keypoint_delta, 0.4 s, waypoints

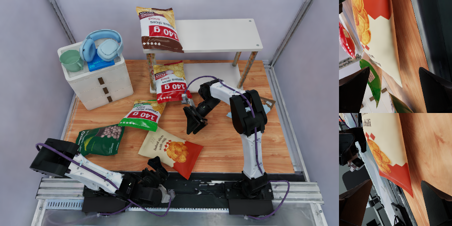R 86 873 413, -69 55 -46, 40 83 39, 83. L -76 891 256, 50 59 64, -35 81 -48, 83. Camera 953, -2 86 51, 100 2 0

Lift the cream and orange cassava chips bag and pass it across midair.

R512515494511478478510494466 L498502500497500506502489503
